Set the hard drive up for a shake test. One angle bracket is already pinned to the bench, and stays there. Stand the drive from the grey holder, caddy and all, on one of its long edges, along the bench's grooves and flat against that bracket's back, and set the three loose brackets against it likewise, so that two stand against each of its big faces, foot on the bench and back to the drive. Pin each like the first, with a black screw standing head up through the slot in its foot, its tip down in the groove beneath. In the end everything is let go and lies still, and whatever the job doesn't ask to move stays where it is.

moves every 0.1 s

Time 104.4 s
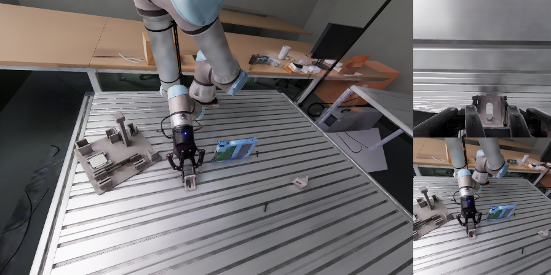C547 R507626313524552418596502529034

R500502501501500500520
R500501500501500500520
R500501500500500500520
R501499500500500500514
hold
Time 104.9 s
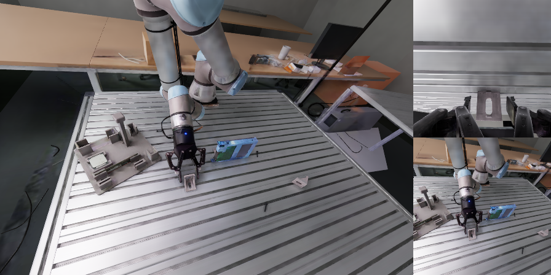C547 R507627313524553418596502529054

hold
hold
hold
R500496500
R500492500
R500485499506500501500
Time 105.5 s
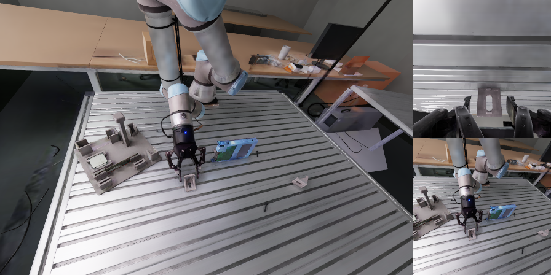C547 R507625313524554419596502529054

R500482498510500503500
R501481496517500506500
R501486496521500507500
R501488494526500508500
R501491494529501509500
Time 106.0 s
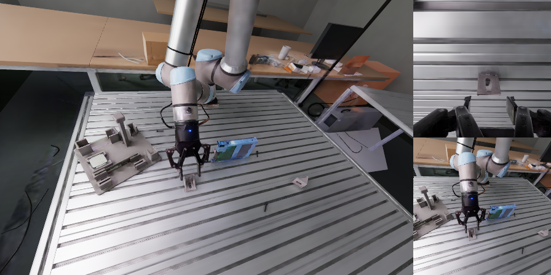C547 R508619312519575437595501530054

R502493493532501510500
R502494493534501510500
R502495493536500511500
R502495493538500511500
R502498493540500512500
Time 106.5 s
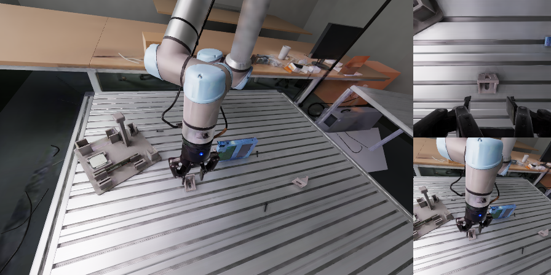C547 R509617309502600493596500530054

R501498492540501512500
R502498493537501512500
R502497494534500511500
R502498496525500508500
R501499497517500505500
